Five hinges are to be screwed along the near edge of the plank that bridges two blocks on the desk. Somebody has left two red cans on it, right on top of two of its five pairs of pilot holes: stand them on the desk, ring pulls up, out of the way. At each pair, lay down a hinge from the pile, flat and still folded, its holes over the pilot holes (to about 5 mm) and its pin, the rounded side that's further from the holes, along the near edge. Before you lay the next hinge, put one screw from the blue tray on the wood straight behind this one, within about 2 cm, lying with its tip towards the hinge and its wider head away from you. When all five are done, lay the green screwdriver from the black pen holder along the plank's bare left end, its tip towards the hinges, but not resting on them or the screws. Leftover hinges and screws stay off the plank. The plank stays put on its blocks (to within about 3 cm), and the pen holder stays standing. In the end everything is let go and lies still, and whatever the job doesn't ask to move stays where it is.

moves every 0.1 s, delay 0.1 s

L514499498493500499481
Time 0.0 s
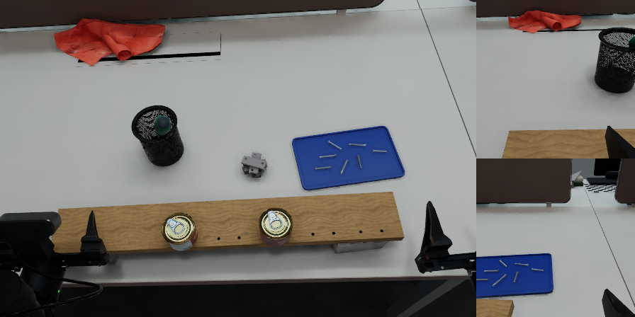C558 R566634313491507599600503509088 L416645317495522598600507503088

L527498495486500499481
L532494493482497499489
L529495493481495499500
L517497495487494499500
L519498495487495498500
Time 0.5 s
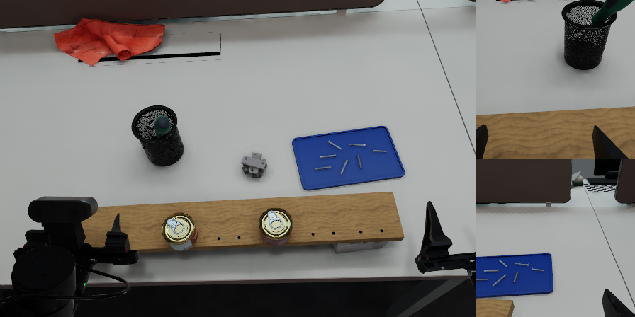C558 R566634313491507599600503509088 L431643315498546589600507498070

L526497494484496498500
L522497495487497498500
L520498494487496499500
L526498493484496500500
L522498494487497499500
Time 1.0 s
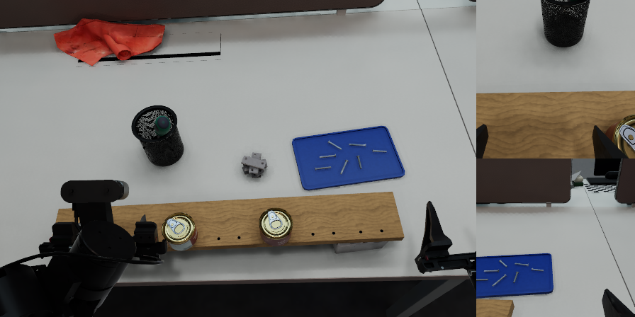C558 R566634313491507599600503509088 L444642313497565576600505500070

L519500493487497499500
L521499493487498499500
L522499493487499499500
L513500494490499500500
L509502495492499500500
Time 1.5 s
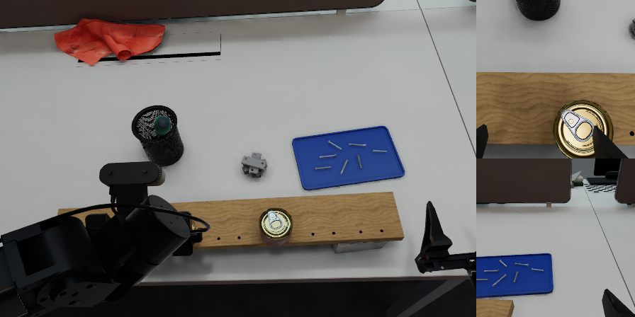C558 R566634313491507599600503509088 L454641311497578562600503501070

L509503496493499500500
L510503496493499500500
L508503497494500500500
L506502497495500500500
L505502497495499500500
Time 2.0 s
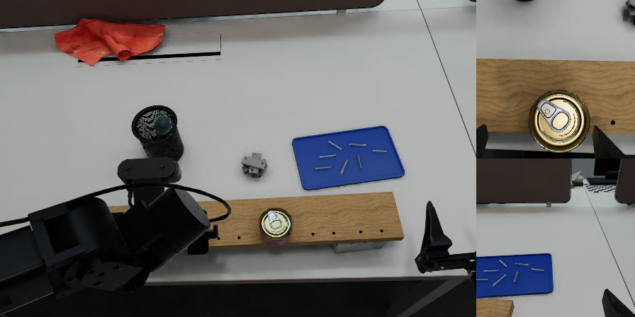C558 R566634313491507599600503509088 L459643310497584554600502501070

L505502497495499501500
L505502497495500501500
L503501498496500501500
hold
L498500499
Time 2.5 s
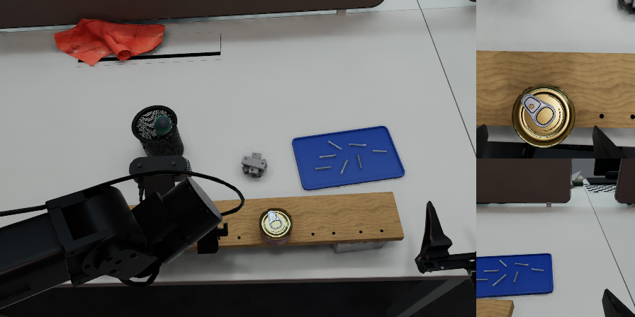C558 R566634313491507599600503509088 L462643309498587549600502501070

L497499499
L497499499
L498499499
hold
hold
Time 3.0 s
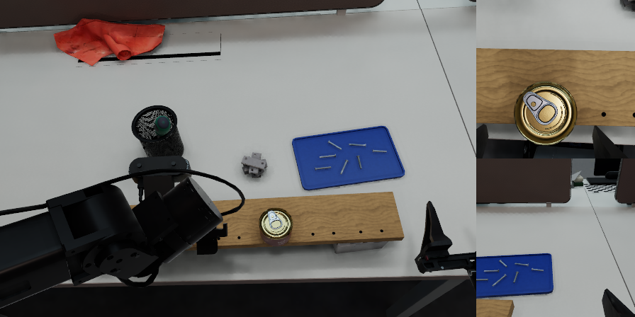C558 R566634313491507599600503509088 L461643309497587549600503502070

hold
L500508503
L501517506
L502524506
L503524505
L503516504
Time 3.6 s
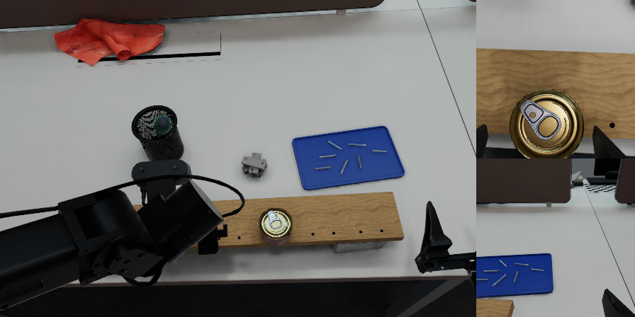C558 R566634313491507599600503509088 L461650311496587549600503503070

L503512502
L502513500
L501510499
L501505500500501500472
L501502500500501500472
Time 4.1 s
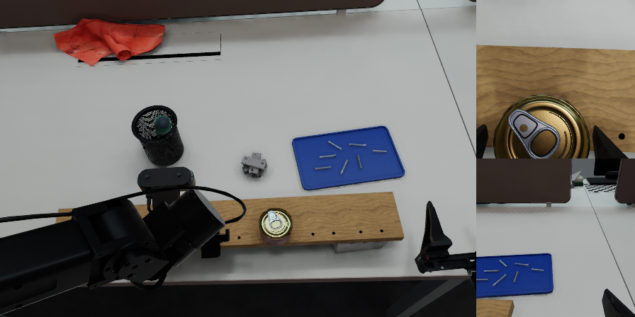C558 R566634313491507599600503509088 L461654311496587549600502503059

L500502500500501500484
L500502500500501500490
L500502499500500500490
L500502499500500500490
L500492500
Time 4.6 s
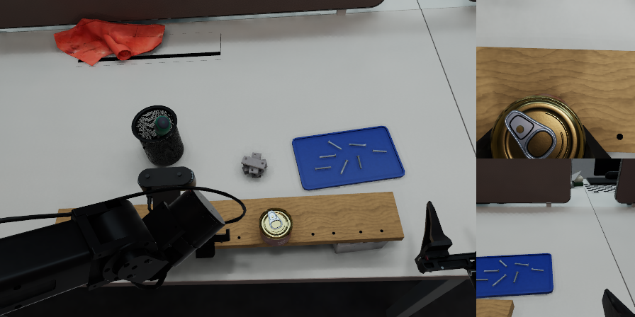C558 R566634313491507599600503509088 L461654311497587549600502502052

L500482500
L500484500
L500490500
L499496500
L500496501
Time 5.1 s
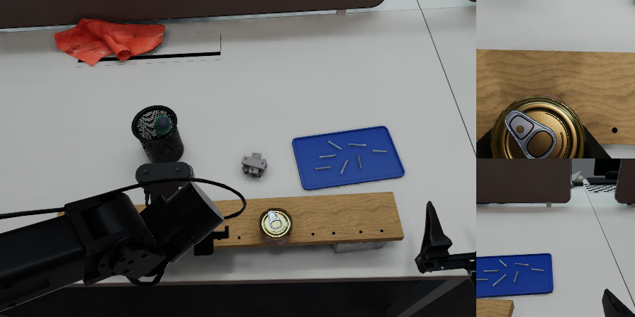C558 R566634313491507599600503509088 L461651311496587548600503502052

L501496501
L501496501
L501497501
L500498501
hold
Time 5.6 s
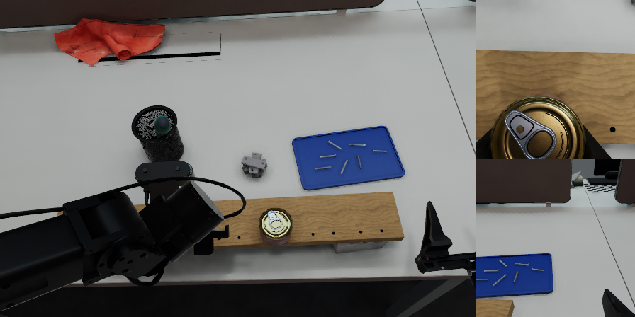C558 R566634313491507599600503509088 L461650311497587549600502502052

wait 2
L491500508
L481500516
L474501522
L474503523
L483503517499503500490
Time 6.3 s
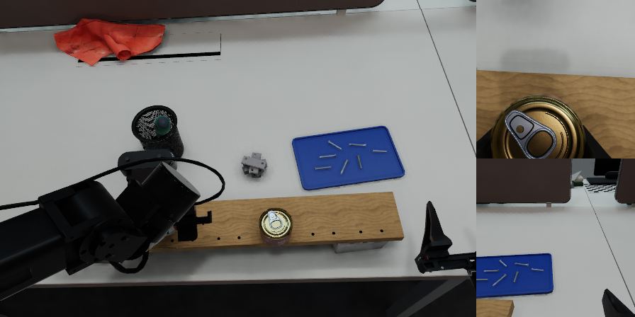C558 R566634313491507599600503509088 L452650318495587549600503505052

L483502517499503499490
L479502520499503499490
L475502523
L476502523500504499490
L476503524500504499490
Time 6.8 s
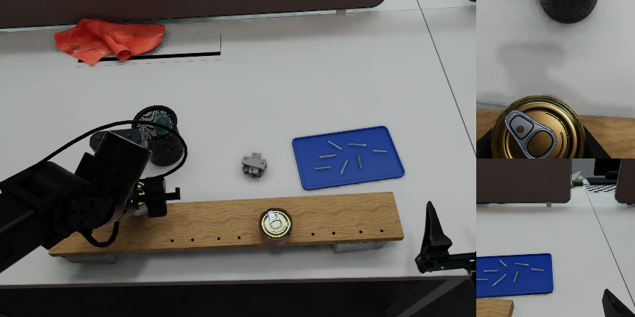C558 R566634313491507599600503509088 L440650327495587548600503505052

L476503525500503499490
L477502526500503499490
L476500527501503498490
L476500527501504498490
L479509525501504498490
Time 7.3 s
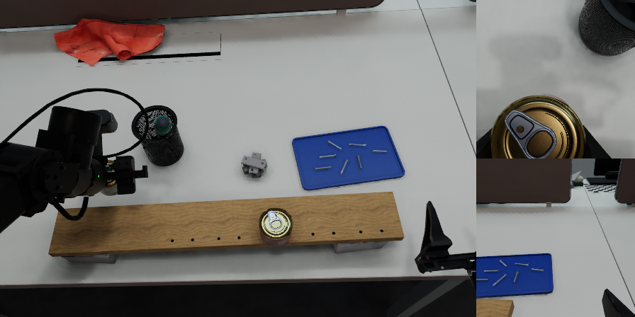C558 R566634313491507599600503509088 L426651338495588547600503505052

L482518523501504498490
L486520519501503498490
L493520512501503498490
L500520507502502498490
L503519504501502498490
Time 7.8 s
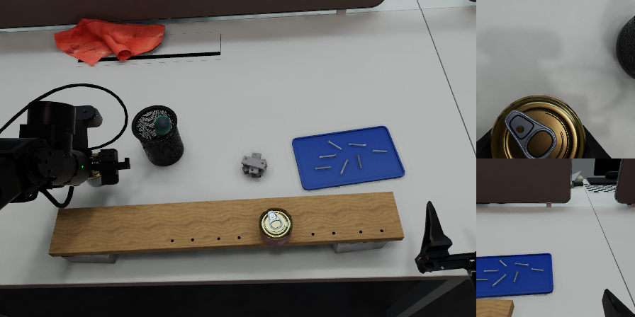C558 R566634313491507599600503509088 L419660344496588547600502504052

L503515504
L503509504502502498490
L503508503502502498490
L503509502
L503509502
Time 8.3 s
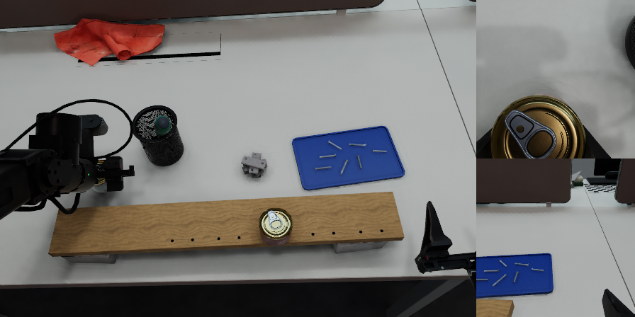C558 R566634313491507599600503509088 L419665345497588547600502503052

L503509502
L503508503
L503507502
L502504502
L502502502
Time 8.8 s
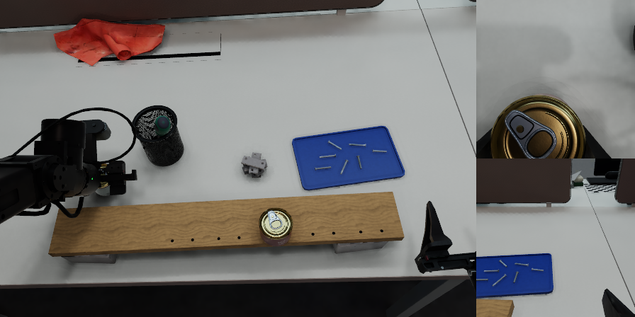C558 R566634313491507599600503509088 L419668345497588547600502503052

L503501501
L503501501
L503501501501501499515
L503501501500501499515
L501501500500501499511
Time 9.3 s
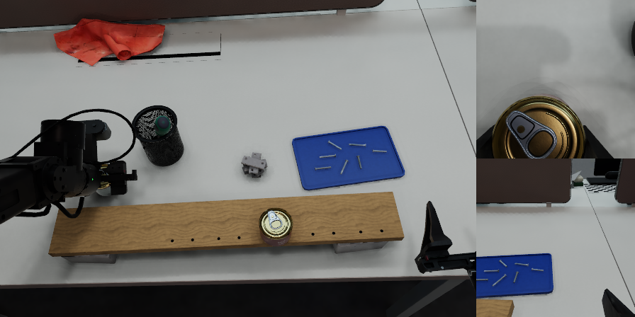C558 R566634313491507599600503509088 L419668345498587549600501503065

hold
hold
hold
hold
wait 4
R486502500495499499481 L500486500
